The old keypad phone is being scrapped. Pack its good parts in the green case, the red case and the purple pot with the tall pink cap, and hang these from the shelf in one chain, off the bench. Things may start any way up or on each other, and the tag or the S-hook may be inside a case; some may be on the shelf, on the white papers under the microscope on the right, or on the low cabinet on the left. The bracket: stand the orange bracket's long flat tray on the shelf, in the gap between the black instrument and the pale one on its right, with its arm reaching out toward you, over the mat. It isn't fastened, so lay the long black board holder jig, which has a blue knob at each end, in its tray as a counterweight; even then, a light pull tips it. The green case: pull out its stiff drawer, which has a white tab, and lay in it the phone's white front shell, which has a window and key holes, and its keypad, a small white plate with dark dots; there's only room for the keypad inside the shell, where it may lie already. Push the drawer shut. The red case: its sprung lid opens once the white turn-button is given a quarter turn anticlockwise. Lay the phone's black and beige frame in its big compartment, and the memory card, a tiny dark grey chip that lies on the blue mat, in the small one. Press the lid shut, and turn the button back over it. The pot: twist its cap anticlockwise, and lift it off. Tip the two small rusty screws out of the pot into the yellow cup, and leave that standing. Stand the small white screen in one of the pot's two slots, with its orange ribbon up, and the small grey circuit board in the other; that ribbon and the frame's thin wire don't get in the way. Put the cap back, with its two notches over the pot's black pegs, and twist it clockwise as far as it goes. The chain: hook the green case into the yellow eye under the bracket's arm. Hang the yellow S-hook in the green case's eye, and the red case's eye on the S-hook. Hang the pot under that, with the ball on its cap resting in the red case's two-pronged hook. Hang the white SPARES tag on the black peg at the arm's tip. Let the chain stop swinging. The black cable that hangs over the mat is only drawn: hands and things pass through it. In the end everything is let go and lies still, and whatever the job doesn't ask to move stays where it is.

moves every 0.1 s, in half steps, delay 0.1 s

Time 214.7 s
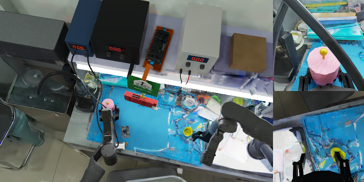C568 R572754289489598485408495538068e635652256 L470766335494538592600501506057e427721212

L610494452496542504490
L624492448494544503490e497498492
L626488452496542502490e508504497
L626490450498540500490
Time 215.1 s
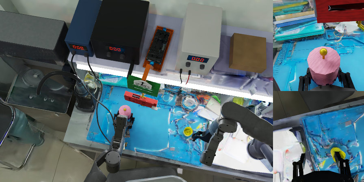C568 R572754289489598485408495538068e635652256 L492765326520541589597503477057e424720211

L628490446500542498490
Re496488504 L623488444500544498490
Re497488506 L623492441500544498490
L622502449502544496490e524512518
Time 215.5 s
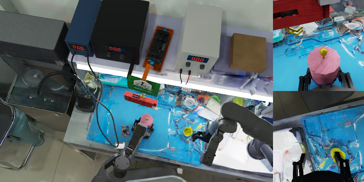C568 R572754289489598485408495538068e635651256 L517764314546542578586502449057e426721214

L623514457501544494490e534516525
R483494508502496500500 L586526474501530494490
R465486515504490498500 L557528489504520496490
R433476532510480495500 L526532496502510500490
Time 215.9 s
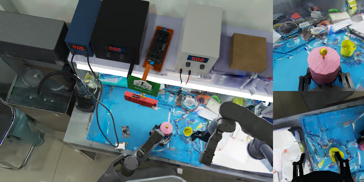C568 R570753290490598485407495536068e633650259 L538768307566539564570499428057e431723218

R406468545514474495500 L508526499
R400470547514472495500 L502514500
R406476547514474495500 L504504500
R421494539512478495500e420474568 L504498500
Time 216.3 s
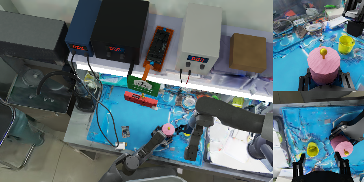C568 R552747298495600493402497519068e621647274 L540772306568538563568500427057e432724219

R433510532510480495500e423480557
R454518526508484495500
R462522520506488497500
R481516508504494498500
